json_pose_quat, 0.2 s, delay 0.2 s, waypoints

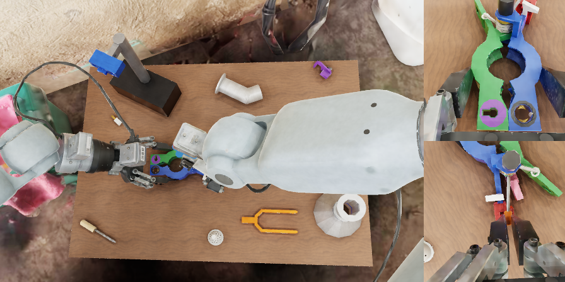R 297 -115 138, 6 18 -98, 92 -40 -1, 7. L 320 -19 116, 4 -77 -63, -100 -4 0, 63. Camera 147 -199 967, 26 11 -96, 3 -99 -11
{"right": {"position": [0.297, -0.115, 0.138], "rotation": [0.059, -0.833, -0.545, -0.077], "gripper": 0.007}, "left": {"position": [0.320, -0.019, 0.116], "rotation": [0.294, 0.652, -0.627, 0.310], "gripper": 0.063}}

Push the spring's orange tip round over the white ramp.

{"right": {"position": [0.299, -0.117, 0.136], "rotation": [0.047, -0.848, -0.523, -0.079], "gripper": 0.000}, "left": {"position": [0.317, -0.018, 0.114], "rotation": [0.296, 0.653, -0.628, 0.303], "gripper": 0.049}}
